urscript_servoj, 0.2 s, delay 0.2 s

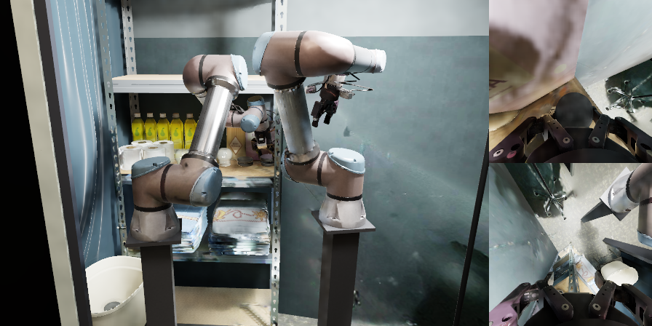R joints 51 -120 124 -96 -76 -78, 351 -333 250, 19 17 -97, -65 76 1, 87. L joints -115 -134 -80 -37 83 200, 656 -183 31, 23 -24 -94, -71 -71 0, 77. Camera -1136 181 546, 95 -13 -28, -14 -99 0
servoj([0.8911, -2.0927, 2.1596, -1.6736, -1.3246, -1.3668]) # right
rq_move(2) # right
servoj([-2.0063, -2.3469, -1.3902, -0.6504, 1.4480, 3.4820]) # left
rq_move(30) # left

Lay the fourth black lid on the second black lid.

rq_move(0) # right
servoj([-2.0036, -2.3360, -1.4175, -0.6055, 1.4390, 3.4812]) # left
rq_move(0) # left
